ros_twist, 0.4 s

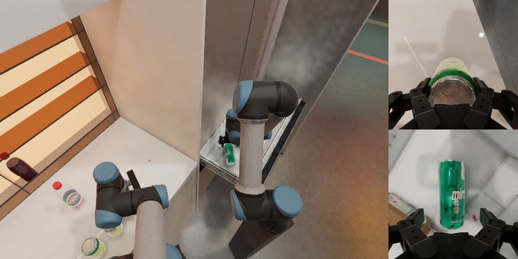R 487 -332 123, -9 -3 -100, 38 92 -6, 85. L 286 325 378, 0 0 -100, -99 -11 0, 62. Camera -126 198 1313, 55 -25 -79, -41 -91 0

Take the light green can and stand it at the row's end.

right_twist: {linear: {x: -0.006, y: -0.001, z: -0.047}, angular: {x: -0.04, y: 0.00, z: 0.00}}
right_gripper: {position: 0.085}
left_twist: {linear: {x: -0.001, y: 0.001, z: -0.021}, angular: {x: 0.00, y: 0.00, z: 0.00}}
left_gripper: {position: 0.022}
